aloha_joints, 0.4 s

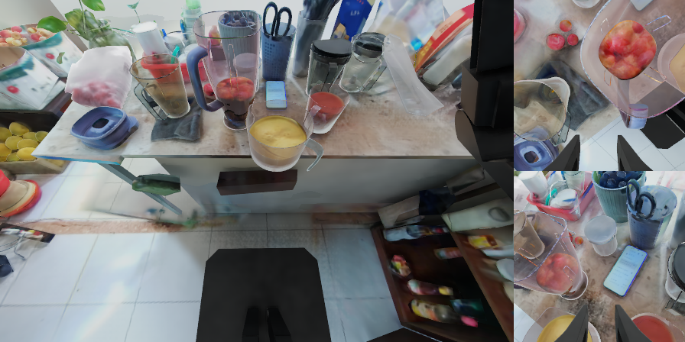R joints -68 30 33 -110 -63 -32 89, 610 -121 321, 61 52 -60, 52 -83 -19, 19. L joints 117 -33 -101 78 110 2 -89, 633 162 322, 13 -12 -98, -67 -74 0, 27. Torso joints 80. Base. Camera 217 25 381, 50 0 -86, -1 -100 0
[2.036, -0.578, -1.758, 1.355, 1.927, 0.035, -1.550, 0.27, -1.186, 0.521, 0.573, -1.919, -1.103, -0.551, 1.545, 0.19, 0.080, 0.000, 0.000, 0.000]

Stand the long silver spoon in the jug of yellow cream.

[2.036, -0.578, -1.758, 1.355, 1.927, 0.035, -1.550, 0.29, -1.186, 0.521, 0.573, -1.919, -1.103, -0.551, 1.545, 0.20, 0.080, 0.020, 0.003, -0.006]
